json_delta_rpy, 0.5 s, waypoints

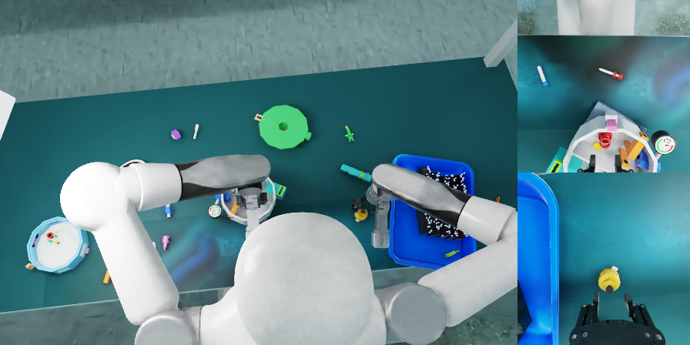R 312 -294 72, 0 0 -100, 10 100 0, 40. L 337 55 147, 0 -1 -100, -1 100 -1, 29. Camera 8 51 1260, 36 -2 -93, -9 -100 -1

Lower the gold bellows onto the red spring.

{"right": {"position": {"x": -1.8, "y": -3.2, "z": -33.2}, "rotation": {"roll": 0.5, "pitch": -0.4, "yaw": 0.0}, "grip": 0.58}, "left": {"position": {"x": 0.2, "y": 0.2, "z": 0.2}, "rotation": {"roll": 0.1, "pitch": 0.0, "yaw": 0.0}}}
